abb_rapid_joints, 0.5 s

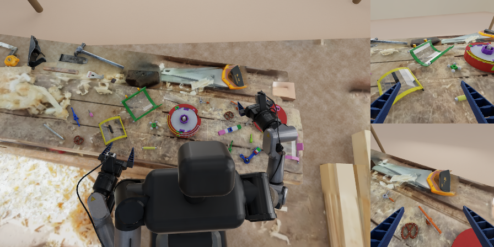R joints -3 -28 -25 -128 132 -71 76, 445 -312 162, 81 22 -54, 27 -96 1, 101. L joints 54 14 27 -133 -68 -42 -8, 241 317 130, 92 -26 -28, -27 -96 -1, 101. Camera -14 33 1271, 30 -2 -95, -5 -100 1
T_ROB_R: MoveAbsJ [-3.0,-28.1,-24.6,-127.5,131.7,-71.5,76.1], vmax, fine, tool0;
T_ROB_R: g_MoveTo 101.0;
T_ROB_L: MoveAbsJ [53.6,13.6,26.6,-133.4,-68.0,-42.1,-7.9], vmax, fine, tool0;
T_ROB_L: g_MoveTo 101.0;

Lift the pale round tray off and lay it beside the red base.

T_ROB_R: MoveAbsJ [-9.2,-29.6,-16.6,-125.7,130.3,-72.7,78.1], vmax, fine, tool0;
